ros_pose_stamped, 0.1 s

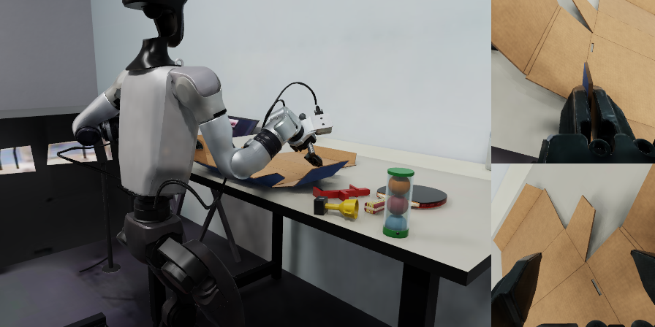R 360 -166 88, 81 9 -57, -37 -68 -63, 76. L 209 175 68, 87 3 -48, 21 -92 32, 2. Camera -491 -902 317, 62 75 -23, 77 -64 0
right_pose: {position: {x: 0.3597, y: -0.1656, z: 0.0877}, orientation: {x: -0.821, y: 0.336, z: -0.406, w: 0.219}}
right_gripper: {position: 0.0761}
left_pose: {position: {x: 0.2093, y: 0.1747, z: 0.0684}, orientation: {x: 0.843, y: 0.177, z: 0.500, w: 0.087}}
left_gripper: {position: 0.0023}

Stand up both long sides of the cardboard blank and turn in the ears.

right_pose: {position: {x: 0.3620, y: -0.1583, z: 0.0878}, orientation: {x: -0.823, y: 0.327, z: -0.407, w: 0.225}}
right_gripper: {position: 0.0764}
left_pose: {position: {x: 0.1990, y: 0.1754, z: 0.0675}, orientation: {x: 0.844, y: 0.179, z: 0.498, w: 0.087}}
left_gripper: {position: 0.0000}
